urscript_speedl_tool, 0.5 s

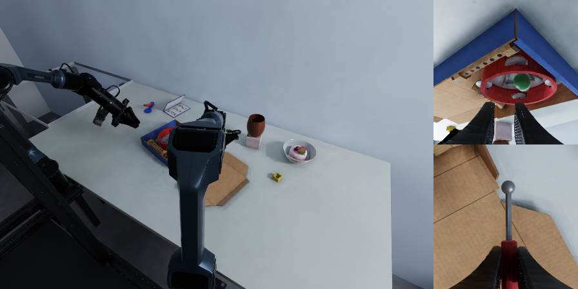R -2 580 608, 3 92 39, 96 -14 26, 11. L -330 530 711, 59 81 2, -5 1 100, 16. Camera 657, 0 67 74, 100 0 0

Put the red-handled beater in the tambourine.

speedl(in_tool([0.105, -0.049, 0.023, -0.04, 0.00, -0.13]), a=5) # right
rq_move(255) # right
speedl(in_tool([0.000, 0.000, 0.000, 0.00, 0.00, 0.00]), a=5) # left
rq_move(213) # left
